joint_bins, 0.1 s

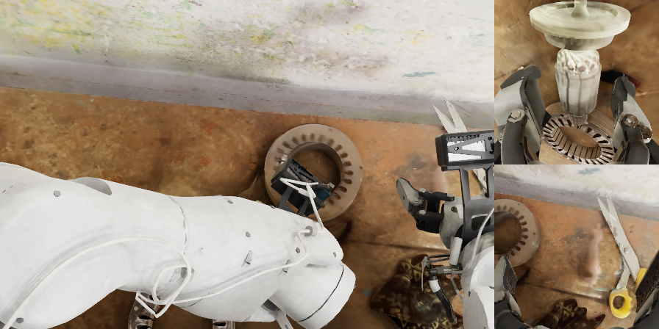R joints -90 -74 91 -126 -74 0 64, 450 -248 158, 79 12 -61, 16 -99 2, 120. L joints -16 -107 48 -81 -53 49 -31, 364 -3 37, 26 23 -94, -49 -80 -34, 61. Camera 177 -20 1003, 30 2 -95, 7 -100 0

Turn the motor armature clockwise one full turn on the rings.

128 128 128 128 128 128 128 255 128 128 128 128 128 128 128 64
